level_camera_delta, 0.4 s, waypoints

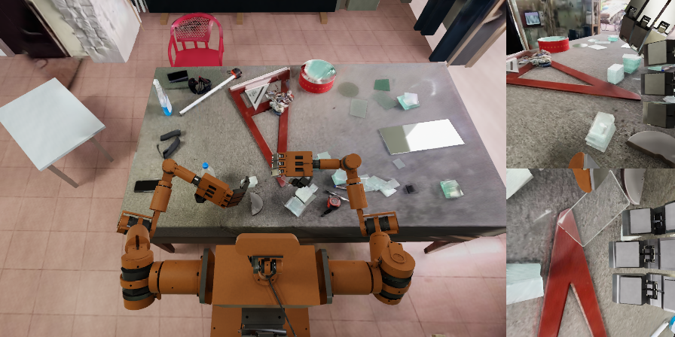R 162 1212 626, 10 97 21, 62 11 -78, 33, tips -134 -52 132, -145 -104 127, -108 -120 125, -85 -144 112. L -143 1214 585, 14 51 85, 93 -37 6, 78, tips -132 52 135, -171 140 127, -146 168 126, -119 192 115. Camera 1374, -1 87 49, 100 1 0

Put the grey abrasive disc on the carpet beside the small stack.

R500503497501498500499t501500500i500500501m500500500r501501499 L615590470478464497499t500500500i500500500m500500500r500500500
